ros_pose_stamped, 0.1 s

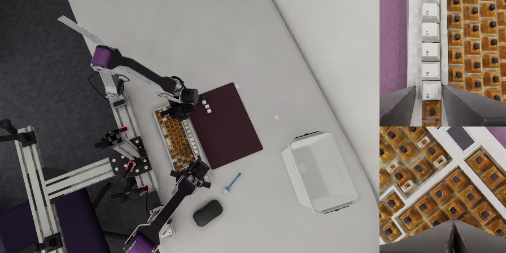R 189 -162 34, 17 20 -96, 77 -64 0, 0. L 245 83 48, 10 -34 -93, -99 1 -11, 24. Camera 149 -227 1201, 9 22 -97, 93 -36 0
right_pose: {position: {x: 0.1886, y: -0.1621, z: 0.0343}, orientation: {x: -0.897, y: -0.422, z: -0.120, w: 0.058}}
right_gripper: {position: 0.0000}
left_pose: {position: {x: 0.2454, y: 0.0833, z: 0.0483}, orientation: {x: 0.686, y: -0.704, z: 0.160, w: 0.086}}
left_gripper: {position: 0.0239}

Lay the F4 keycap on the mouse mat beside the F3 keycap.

right_pose: {position: {x: 0.1878, y: -0.1626, z: 0.0316}, orientation: {x: -0.897, y: -0.422, z: -0.117, w: 0.056}}
left_pose: {position: {x: 0.2448, y: 0.0833, z: 0.0483}, orientation: {x: 0.686, y: -0.704, z: 0.160, w: 0.086}}
left_gripper: {position: 0.0000}
